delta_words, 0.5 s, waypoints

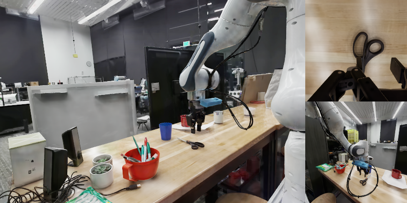R 215 267 840, -2 100 0, -76 -1 -65, 50. Camera 361, -1 12 99, 100 6 0

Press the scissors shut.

R left 1 up 3 away 5 cw 1 tipright 1 open 38
